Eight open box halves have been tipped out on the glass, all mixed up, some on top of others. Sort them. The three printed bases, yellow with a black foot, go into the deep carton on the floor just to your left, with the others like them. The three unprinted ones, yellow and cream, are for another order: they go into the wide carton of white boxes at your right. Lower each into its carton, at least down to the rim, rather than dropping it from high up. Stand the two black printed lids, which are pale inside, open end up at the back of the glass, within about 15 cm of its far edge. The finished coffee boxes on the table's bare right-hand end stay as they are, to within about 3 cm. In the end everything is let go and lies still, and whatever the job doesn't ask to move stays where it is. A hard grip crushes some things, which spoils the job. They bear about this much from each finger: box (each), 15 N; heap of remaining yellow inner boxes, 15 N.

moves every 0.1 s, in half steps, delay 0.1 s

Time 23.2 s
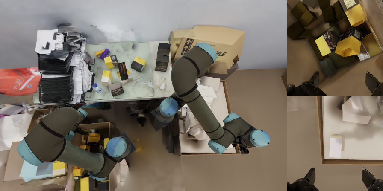C570 R654754267526597500500500600088 L376823291535594494415534539087

L469362530
L475346524
L483330518
L496322509
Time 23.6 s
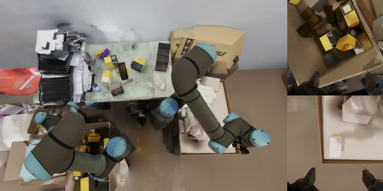C570 R654754267526597500500500600088 L370793296535594494415534539087

L509316501
L523316491
L535318483
L546328473
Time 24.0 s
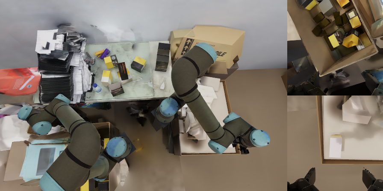C570 R654754267526597500500500600088 L373764296535594494415534539087

L554342466
L556360463
L556380463
L551404466
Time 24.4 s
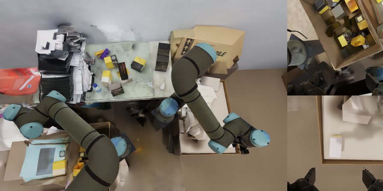C570 R654754267526597500500500600088 L382736289535594494415534539087

L541428474
L525456483
L512480493
L504494498
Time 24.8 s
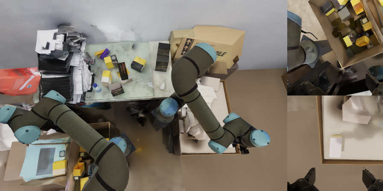C570 R654754267526597500500500600088 L389724285534594494415534539087

hold
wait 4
L493500514497502501500
L474500550498510503500
L452504605500520507500
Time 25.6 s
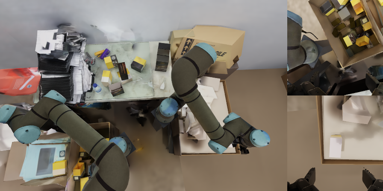C570 R654754267526597500500500600088 L388724286534594493415534540087

L439508666504530512500
L442516726503538517500
L463526778505544518500
L498540820507548519500
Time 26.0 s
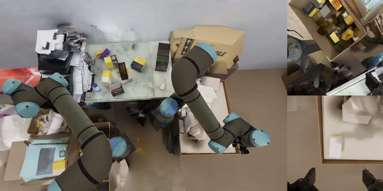C570 R654754267526597500500500600088 L378725318525596489422526557087

L511532713505530511500
L542540724507532512500
L582552757508536513500
L578546726508532513500
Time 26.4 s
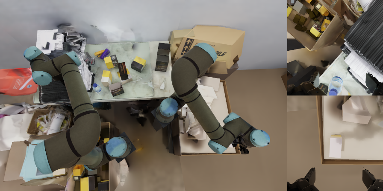C570 R654754267526597500500500600088 L382731364514598489435517574087

L605554708508530510500
L639562714511532509500
L625556688509530508500
L626554650508524506500
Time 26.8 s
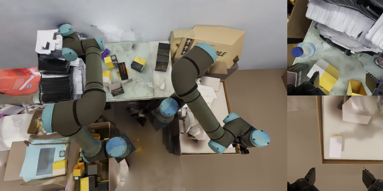C570 R654754267526597500500500600088 L404742407505600494452508588087

L635554637508524506500
L664562654510526507500
L605542588507516504500
L547522538502506501500
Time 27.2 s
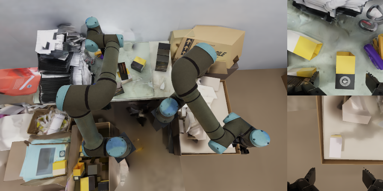C570 R654754267526597500500500600088 L428751432501600499466501594087

L511508509
hold
hold
L500504500
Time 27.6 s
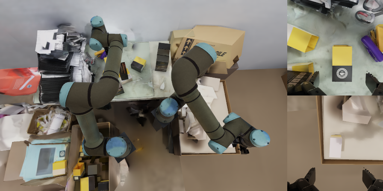C570 R654754267526597500500500600088 L432752435501600499467501594087

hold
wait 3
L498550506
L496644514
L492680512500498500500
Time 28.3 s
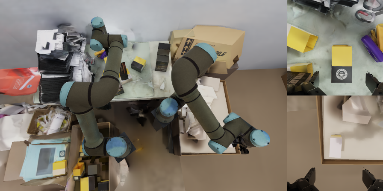C570 R654754267526597500500500600088 L432758435501600499467501594087

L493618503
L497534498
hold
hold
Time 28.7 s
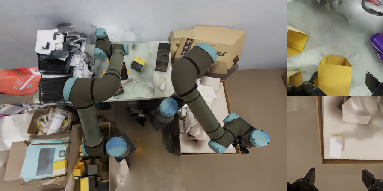C570 R654754267526597500500500600088 L431777436501600499466501594087

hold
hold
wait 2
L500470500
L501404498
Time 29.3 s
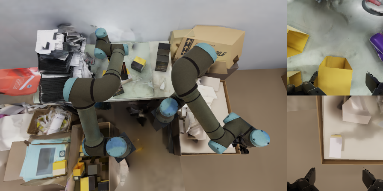C570 R654754267526597500500500600088 L431776436501600499466501594087

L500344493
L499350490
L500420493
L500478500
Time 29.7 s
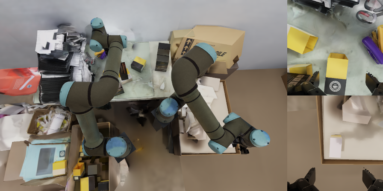C570 R654754267526597500500500600088 L431754434501600499466501594087

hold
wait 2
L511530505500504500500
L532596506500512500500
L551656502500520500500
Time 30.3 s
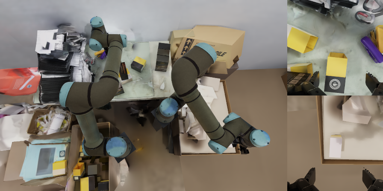C570 R654754267526597500500500600088 L432756435501600500468501595087

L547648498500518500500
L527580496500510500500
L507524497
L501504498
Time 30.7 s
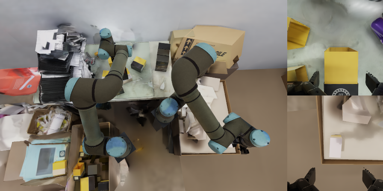C570 R654754267526597500500500600088 L438776435501600500476500597087

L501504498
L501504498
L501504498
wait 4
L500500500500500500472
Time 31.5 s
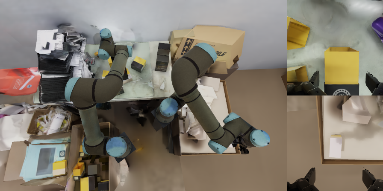C570 R654754267526597500500500600088 L438776435501600500476500597087

L500500500500500500472
L500500500500500500472
L500500500500500500487
hold
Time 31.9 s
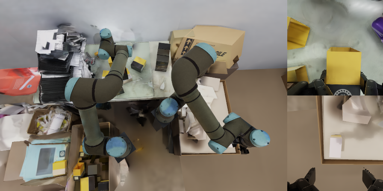C570 R654754267526597500500500600088 L438777435501600500476500597059

hold
L493484496
L471440486497494501500
L443378467497490501500
L418320446498484499500
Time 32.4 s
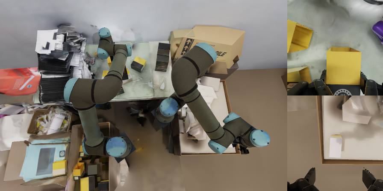C570 R654754267526597500500500600088 L436771433500600498475502597059

L407288420498482499500
L403274396497480498500
L410278378497480498500
L425302374497482498500
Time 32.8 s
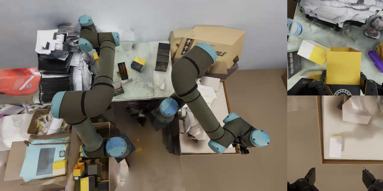C570 R654754267526597500500500600088 L419734418502600496464505593059

L445342387498486499500
L467398423498492499500
L485452464
L496484492
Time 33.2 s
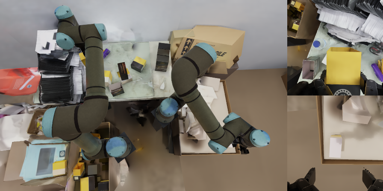C570 R654754267526597500500500600088 L410709400503600494457507590059

L498494499
L498494499
L498496499
hold
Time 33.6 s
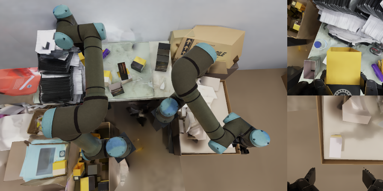C570 R654754267526597500500500600088 L410708399503600494457507590059

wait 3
L484498477500494500500
L439498419497482498500
L388500333493466496500
L359506249490450493500
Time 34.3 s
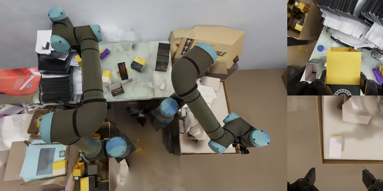C570 R654754267526597500500500600088 L403708390504600493451508587059

L409506318493464496500
L425514290493460493500
L443524252492452490500
L452522279493458493500
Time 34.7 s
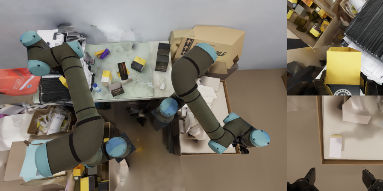C570 R654754267526597500500500600088 L385709351511599490430514570059

L486526299494460494500
L507536304494460491500
L520542269495452489500
L523530360496470492500
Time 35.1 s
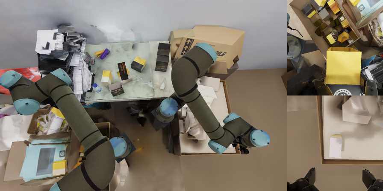C570 R654754267526597500500500600088 L382714310519598491414521547059

L515516438498486496500
L504506486
hold
hold
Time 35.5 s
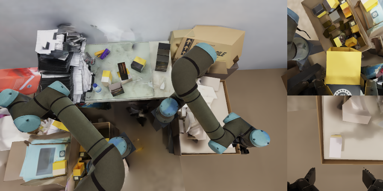C570 R654754267526597500500500600088 L384717297522597491411523538059

hold
L494510501
L482530502500496500500
L460562502498492499500
L443596499499488497500
L430628490498486496500
